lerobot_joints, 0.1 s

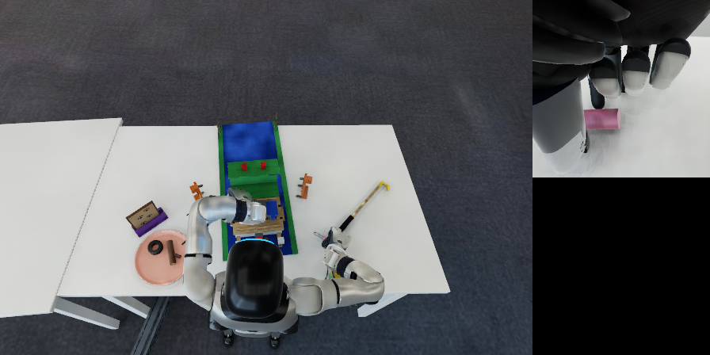R joints -23 -74 69 -16 33 47 -39, 260 -247 11, 12 23 -97, -88 48 1, 34, tips -13 -74 125, -14 -121 125, -1 -83 78, 13 -85 73, 29 -88 66. L joints -99 22 -102 -1 -84 91 34, 316 70 115, -2 6 -100, 99 17 -1, 15, tips 22 77 131, 19 104 130, 19 80 82, 32 83 74, 44 86 63. Camera -161 -29 1119, 51 1 -86, 5 -100 2
{"right_j1.pos": -23.4, "right_j2.pos": -73.9, "right_j3.pos": 69.0, "right_j4.pos": -16.0, "right_j5.pos": 33.0, "right_j6.pos": 47.3, "right_j7.pos": -38.9, "right_grip.pos": 39, "right_thumb_x.pos": -13.4, "right_thumb_y.pos": -74.4, "right_thumb_z.pos": 125.4, "right_index_x.pos": -13.7, "right_index_y.pos": -120.8, "right_index_z.pos": 124.6, "right_middle_x.pos": -1.3, "right_middle_y.pos": -82.5, "right_middle_z.pos": 78.0, "right_ring_x.pos": 13.1, "right_ring_y.pos": -84.5, "right_ring_z.pos": 73.4, "right_little_x.pos": 28.5, "right_little_y.pos": -88.1, "right_little_z.pos": 66.2, "left_j1.pos": -99.0, "left_j2.pos": 21.9, "left_j3.pos": -102.1, "left_j4.pos": -0.7, "left_j5.pos": -84.0, "left_j6.pos": 91.2, "left_j7.pos": 34.4, "left_grip.pos": 17, "left_thumb_x.pos": 22.0, "left_thumb_y.pos": 77.3, "left_thumb_z.pos": 130.9, "left_index_x.pos": 19.4, "left_index_y.pos": 104.4, "left_index_z.pos": 129.8, "left_middle_x.pos": 19.5, "left_middle_y.pos": 80.0, "left_middle_z.pos": 82.4, "left_ring_x.pos": 32.2, "left_ring_y.pos": 82.6, "left_ring_z.pos": 74.4, "left_little_x.pos": 44.3, "left_little_y.pos": 85.6, "left_little_z.pos": 63.1}

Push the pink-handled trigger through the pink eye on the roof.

{"right_j1.pos": -23.2, "right_j2.pos": -74.0, "right_j3.pos": 69.1, "right_j4.pos": -15.9, "right_j5.pos": 32.8, "right_j6.pos": 47.1, "right_j7.pos": -39.0, "right_grip.pos": 33, "right_thumb_x.pos": -13.4, "right_thumb_y.pos": -74.4, "right_thumb_z.pos": 125.4, "right_index_x.pos": -13.6, "right_index_y.pos": -120.2, "right_index_z.pos": 124.5, "right_middle_x.pos": -1.3, "right_middle_y.pos": -82.5, "right_middle_z.pos": 78.0, "right_ring_x.pos": 13.1, "right_ring_y.pos": -84.5, "right_ring_z.pos": 73.4, "right_little_x.pos": 28.5, "right_little_y.pos": -88.1, "right_little_z.pos": 66.2, "left_j1.pos": -99.0, "left_j2.pos": 21.9, "left_j3.pos": -102.1, "left_j4.pos": -0.7, "left_j5.pos": -84.0, "left_j6.pos": 91.2, "left_j7.pos": 34.4, "left_grip.pos": 0, "left_thumb_x.pos": 22.0, "left_thumb_y.pos": 77.2, "left_thumb_z.pos": 131.0, "left_index_x.pos": 19.4, "left_index_y.pos": 104.0, "left_index_z.pos": 129.6, "left_middle_x.pos": 19.5, "left_middle_y.pos": 80.0, "left_middle_z.pos": 82.4, "left_ring_x.pos": 32.1, "left_ring_y.pos": 82.6, "left_ring_z.pos": 74.4, "left_little_x.pos": 44.3, "left_little_y.pos": 85.6, "left_little_z.pos": 63.1}
